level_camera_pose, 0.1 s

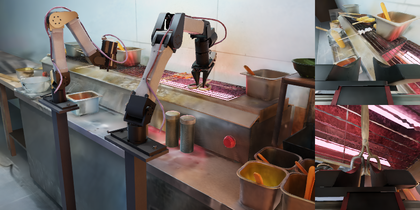R 194 338 1313, 13 96 26, 89 0 -46, 25. L -276 317 1651, -22 7 97, 98 1 22, 40. Camera 575, 0 32 95, 100 0 0
R548585578513596526589500454025 L431579663478507597598501522040

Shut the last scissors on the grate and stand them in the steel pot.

R549582580514595528589500454000 L431579663478507597598501522041
